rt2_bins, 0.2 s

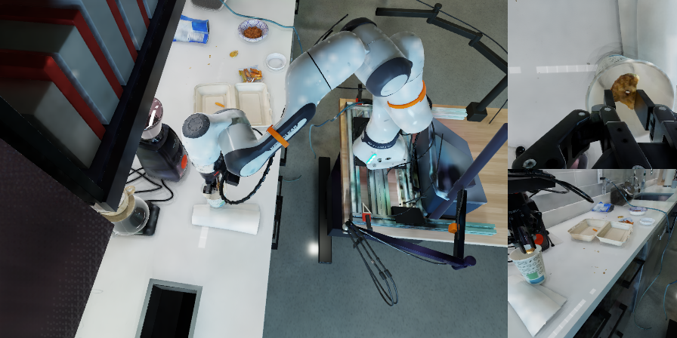R 585 306 129, -2 0 -100, 7 100 -1, 27. Camera 407 732 1114, 5 -45 -89, -100 -9 -1

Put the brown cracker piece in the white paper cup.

0 128 128 122 128 128 128 178
